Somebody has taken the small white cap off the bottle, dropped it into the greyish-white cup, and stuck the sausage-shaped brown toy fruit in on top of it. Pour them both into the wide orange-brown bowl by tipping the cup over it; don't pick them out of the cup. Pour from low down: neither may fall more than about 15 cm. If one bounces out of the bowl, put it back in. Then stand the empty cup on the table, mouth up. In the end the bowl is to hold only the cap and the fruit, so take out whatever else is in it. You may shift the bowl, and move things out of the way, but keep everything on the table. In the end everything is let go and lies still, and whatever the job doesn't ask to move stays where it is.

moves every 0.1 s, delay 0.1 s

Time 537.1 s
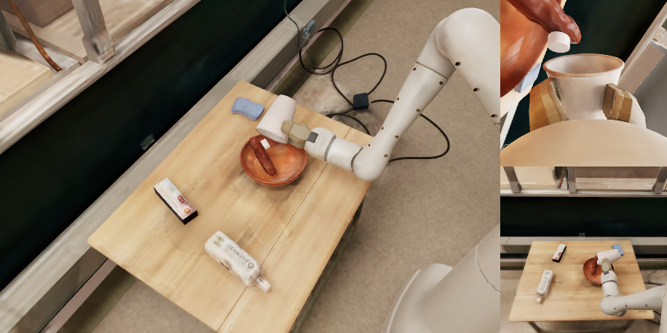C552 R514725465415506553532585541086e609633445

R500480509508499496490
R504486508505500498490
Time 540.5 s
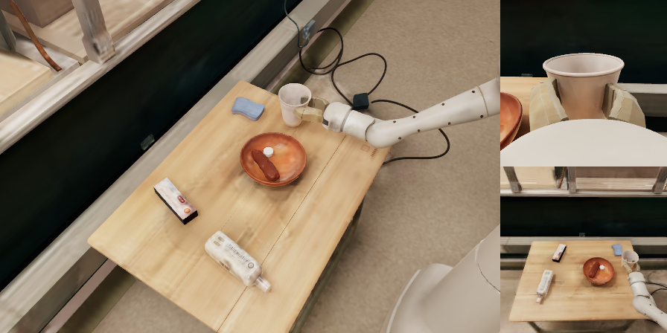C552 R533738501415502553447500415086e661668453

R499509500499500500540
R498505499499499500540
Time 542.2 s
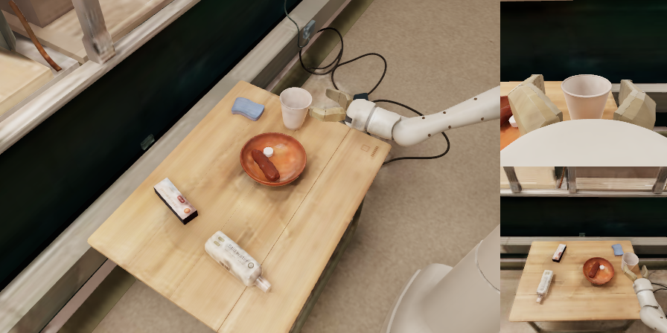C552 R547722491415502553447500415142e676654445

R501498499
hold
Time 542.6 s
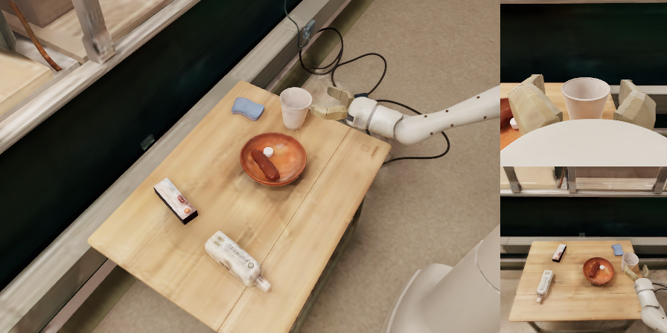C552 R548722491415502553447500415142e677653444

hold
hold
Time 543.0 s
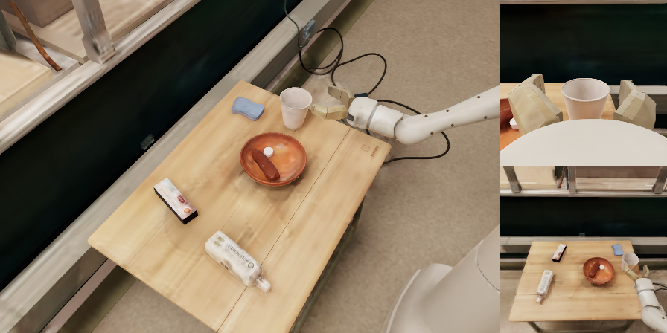C552 R548722491415502553447500415142e677653444

hold
hold
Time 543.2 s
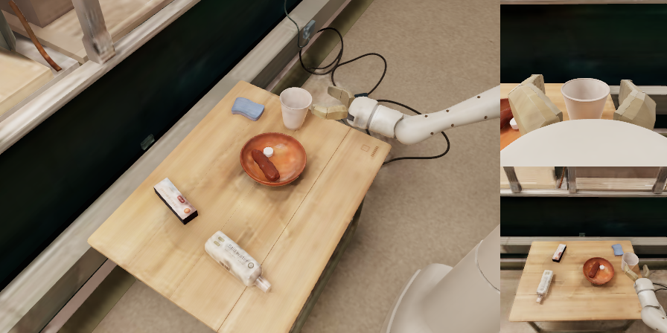C552 R548722491415502553447500415142e677653444

hold
hold
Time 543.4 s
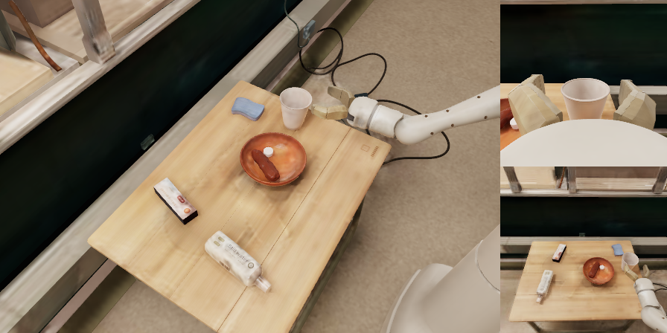C552 R548722491415502553447500415142e677653444

done
